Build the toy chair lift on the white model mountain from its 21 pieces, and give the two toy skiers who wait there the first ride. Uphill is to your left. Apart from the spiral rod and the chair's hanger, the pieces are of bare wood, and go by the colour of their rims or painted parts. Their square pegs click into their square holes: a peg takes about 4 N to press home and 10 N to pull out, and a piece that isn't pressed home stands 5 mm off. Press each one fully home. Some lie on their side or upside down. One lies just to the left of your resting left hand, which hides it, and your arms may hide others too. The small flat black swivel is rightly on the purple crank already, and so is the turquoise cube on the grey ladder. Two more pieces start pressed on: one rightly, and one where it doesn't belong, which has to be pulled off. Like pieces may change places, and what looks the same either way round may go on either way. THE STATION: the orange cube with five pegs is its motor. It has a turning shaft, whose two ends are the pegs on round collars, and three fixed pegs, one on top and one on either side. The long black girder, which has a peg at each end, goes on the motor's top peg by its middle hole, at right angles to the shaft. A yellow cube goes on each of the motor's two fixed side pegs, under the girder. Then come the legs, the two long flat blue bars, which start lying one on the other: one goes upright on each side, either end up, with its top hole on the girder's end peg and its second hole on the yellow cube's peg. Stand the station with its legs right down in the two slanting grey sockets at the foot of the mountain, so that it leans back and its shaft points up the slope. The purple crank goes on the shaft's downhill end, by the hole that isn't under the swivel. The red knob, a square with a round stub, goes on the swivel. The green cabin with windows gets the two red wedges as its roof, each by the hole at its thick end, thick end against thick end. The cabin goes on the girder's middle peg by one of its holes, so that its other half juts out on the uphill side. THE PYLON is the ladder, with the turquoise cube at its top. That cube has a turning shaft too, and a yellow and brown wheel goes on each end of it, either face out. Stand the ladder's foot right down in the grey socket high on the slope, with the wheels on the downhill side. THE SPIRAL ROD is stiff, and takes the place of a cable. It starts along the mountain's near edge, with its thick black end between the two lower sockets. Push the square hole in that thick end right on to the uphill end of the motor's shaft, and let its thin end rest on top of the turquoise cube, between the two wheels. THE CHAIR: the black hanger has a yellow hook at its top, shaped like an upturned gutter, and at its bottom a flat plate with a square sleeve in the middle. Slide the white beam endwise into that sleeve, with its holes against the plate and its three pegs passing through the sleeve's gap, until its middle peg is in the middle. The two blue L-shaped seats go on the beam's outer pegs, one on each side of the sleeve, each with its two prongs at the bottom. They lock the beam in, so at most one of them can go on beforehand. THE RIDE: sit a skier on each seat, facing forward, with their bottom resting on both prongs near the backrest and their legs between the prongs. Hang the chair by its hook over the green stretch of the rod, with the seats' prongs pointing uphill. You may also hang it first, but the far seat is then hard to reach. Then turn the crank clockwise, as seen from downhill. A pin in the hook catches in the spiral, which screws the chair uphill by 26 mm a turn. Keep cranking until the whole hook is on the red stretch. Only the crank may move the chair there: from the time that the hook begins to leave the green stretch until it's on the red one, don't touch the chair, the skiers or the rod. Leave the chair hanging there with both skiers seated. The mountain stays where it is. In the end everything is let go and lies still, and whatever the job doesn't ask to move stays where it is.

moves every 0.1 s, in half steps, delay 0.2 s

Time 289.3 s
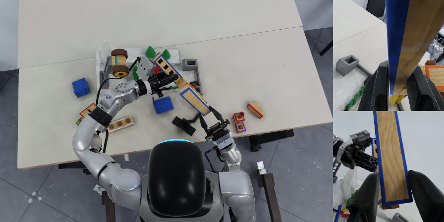C572 R528705318447448567585473546032e558729243 L507706348587517546548456424015e442700291

R494500508
R495498510
R495494512
R495490514
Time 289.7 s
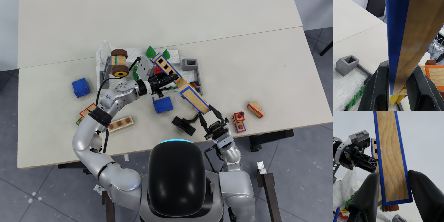C572 R528705319447448567585473546032e558729244 L507706348587517546548456424015e442700291

R497490512
R497488510
R498490508 L502504494
R498490508 L502504494
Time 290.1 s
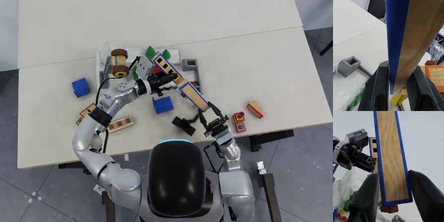C572 R527704321447449568585473546032e558730246 L506706348587516547549456425015e442700291

R500492506 L504504492
R500492504 L506506492
R500492502 L506504492
R500492502 L506504492
